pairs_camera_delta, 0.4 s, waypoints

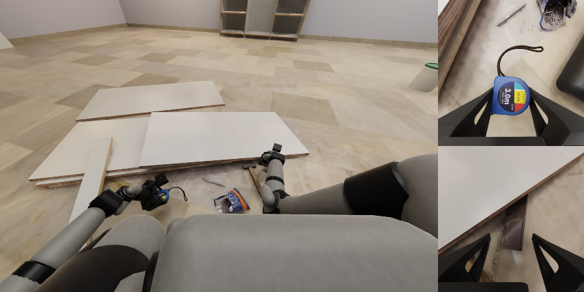R 308 108 852, 24 20 95, 89 34 -30, 79. L -254 228 634, 41 41 81, 53 62 -58, 60. Base. Camera 738, 2 -69 -72

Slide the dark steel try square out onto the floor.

R: position x=-11 y=+33 z=+24 rotation rx=+1.6 ry=+0.2 rz=+0.4 grip=+1 | L: position x=+0 y=+0 z=+0 grip=-41 | base forward=+0 left=+0 turn_left=+0.0
